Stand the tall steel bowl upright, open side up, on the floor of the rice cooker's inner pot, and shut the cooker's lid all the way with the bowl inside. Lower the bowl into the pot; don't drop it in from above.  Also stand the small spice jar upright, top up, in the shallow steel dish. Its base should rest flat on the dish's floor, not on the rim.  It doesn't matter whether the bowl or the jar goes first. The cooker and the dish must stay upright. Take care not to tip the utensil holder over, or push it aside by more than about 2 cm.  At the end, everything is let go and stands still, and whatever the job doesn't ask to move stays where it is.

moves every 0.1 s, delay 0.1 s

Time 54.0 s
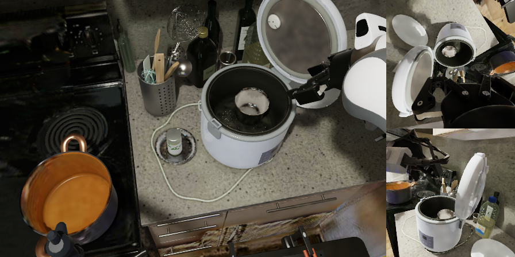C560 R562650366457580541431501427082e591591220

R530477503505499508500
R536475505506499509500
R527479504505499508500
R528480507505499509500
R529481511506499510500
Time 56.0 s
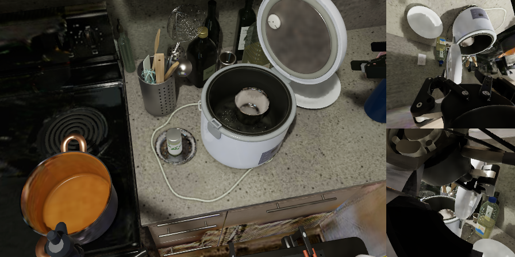C560 R594645382441559556427492432087e606596230

R498498515504500500500
R499497514504500499500
R500496511504500499500
R501494509503500499500
R502493508503500500500
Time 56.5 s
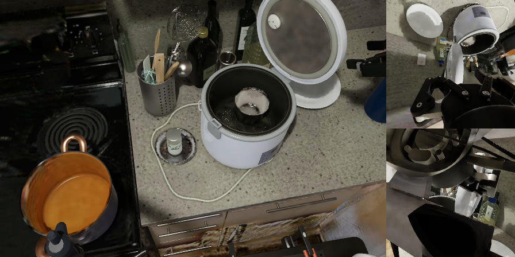C560 R593647384441559556427492432087e606595232

R502493508504500500500
R502492508504500500500
R502492508504500500500
R502493508504500500500
R502493507504500500500
R502493507504500500500
R502493507503500500500
R501493507503500500500
R501493507503500500500
R501493507503500500500
R495499513503500500500
R488505519503500500500
R481513525503499499500
R477519527
R477517521505496496500
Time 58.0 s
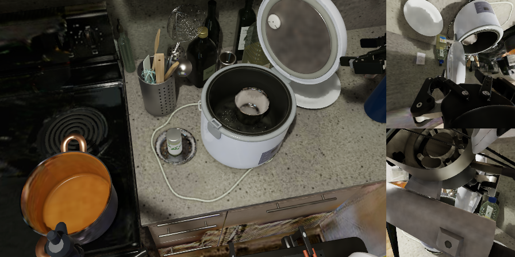C560 R590648388441557556428492431087e606595235

R479512514508492493500
R481504505512488490500
R483498499515486489500
R478497491516484488500
R471497483517482487500
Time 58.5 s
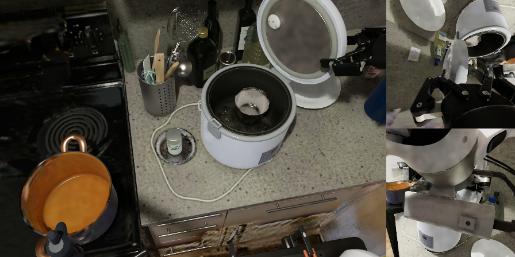C560 R581653392440558554438508422087e608594240

R464499477518481487500
R459501472519479487500
R456505468519479488500
R456508467520479488500
R458513466520479489500
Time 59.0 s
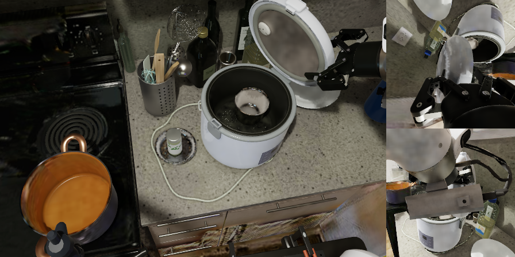C560 R568656385437559550460531414087e611598236

R460516466519479489500
R462519468519480489500
R464521471519481490500
R467522474519482491500
R470524477518482492500
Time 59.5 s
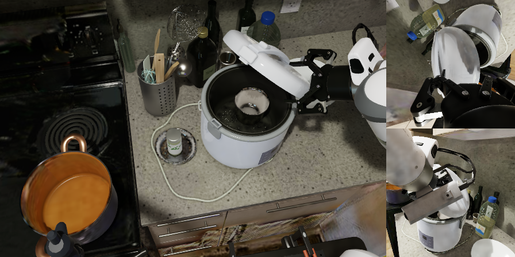C560 R554666375434560545488551415087e616603233

R476523482517484493500
R480521486516485494500
R484517489515487496500
R487515492514488496500
R492510492513490497500
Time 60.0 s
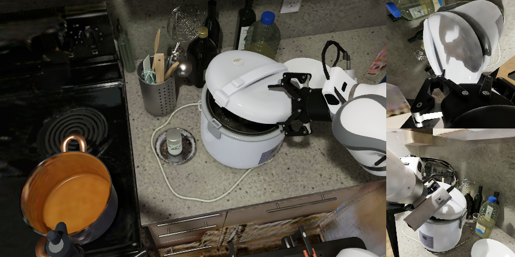C560 R547678368431560541509563423087e621607234

R496507491511492498500
R502501489509495500500
R508496488507497501500
R512491487506499501500
R515489485505499501500
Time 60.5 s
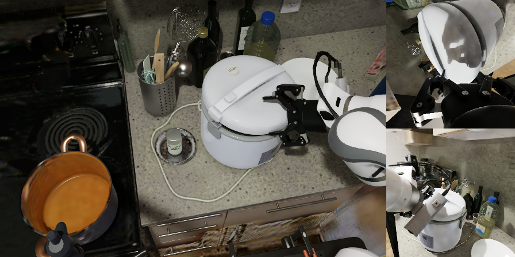C560 R546682365430559540515567427087e623610232

R518481481505499501500
R520473477505499501500
R515457479504498500500
R510444483503498500500
R504444488
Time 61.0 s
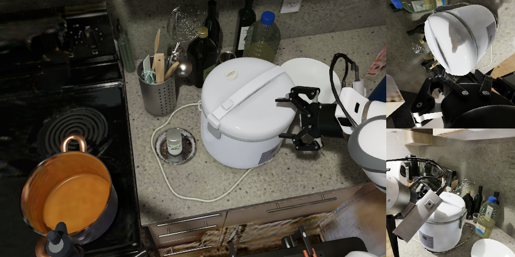C560 R552674359430557542515569429087e621613221

R502448492
R502465494
R502480495
R503490496
R503494495
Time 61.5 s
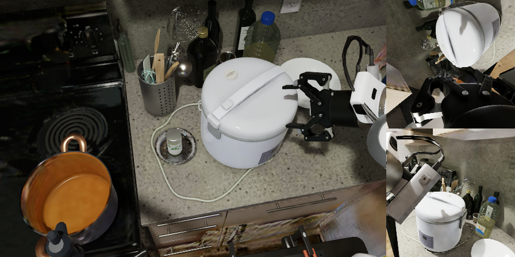C560 R552662359429557542515570430087e620615215

R503494495
R503494496
R503494496
R503494496
R503494496
R503494496
R503494496
R502496497
R501498498
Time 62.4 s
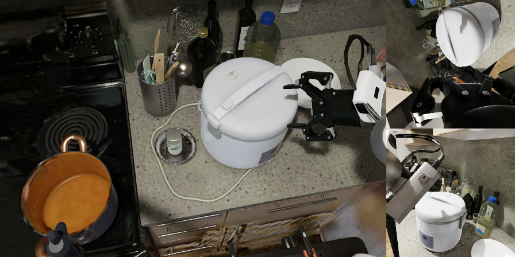C560 R553661358429557541515570430087e620616215

hold
hold
hold
hold
hold
hold
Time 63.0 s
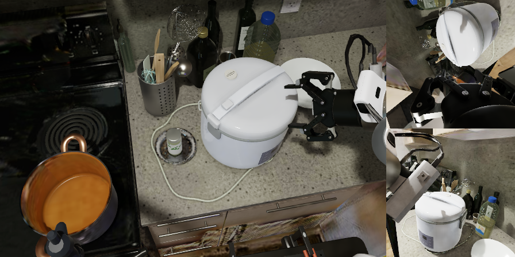C560 R553661358429557541515570430087e620616214

hold
hold
hold
hold
hold
